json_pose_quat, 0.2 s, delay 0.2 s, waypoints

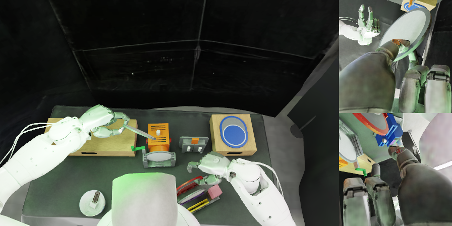R 295 -153 248, -12 46 -88, -83 -53 -17, 32, tips -49 -74 198, -46 -115 198, -26 -78 97, -6 -80 91, 13 -87 80. L 445 121 371, 9 -72 -69, 88 -27 39, 4, tips -39 89 189, -40 100 189, -25 78 97, -4 81 92, 15 85 82. Camera 48 -43 1220, 48 0 -88, 4 -100 2
{"right": {"position": [0.295, -0.153, 0.248], "rotation": [0.182, -0.859, 0.449, 0.164], "gripper": 0.032, "thumb": [-0.049, -0.074, 0.198], "index": [-0.046, -0.115, 0.198], "middle": [-0.026, -0.078, 0.097], "ring": [-0.006, -0.080, 0.091], "little": [0.013, -0.087, 0.080]}, "left": {"position": [0.445, 0.121, 0.371], "rotation": [0.358, 0.779, 0.489, -0.166], "gripper": 0.004, "thumb": [-0.039, 0.089, 0.189], "index": [-0.040, 0.100, 0.189], "middle": [-0.025, 0.078, 0.097], "ring": [-0.004, 0.081, 0.092], "little": [0.015, 0.085, 0.082]}}

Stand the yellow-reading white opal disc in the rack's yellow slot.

{"right": {"position": [0.376, -0.078, 0.279], "rotation": [0.439, -0.728, 0.508, 0.136], "gripper": 0.033, "thumb": [-0.048, -0.075, 0.198], "index": [-0.046, -0.113, 0.197]}, "left": {"rotation": [0.358, 0.779, 0.488, -0.166], "gripper": 0.000}}
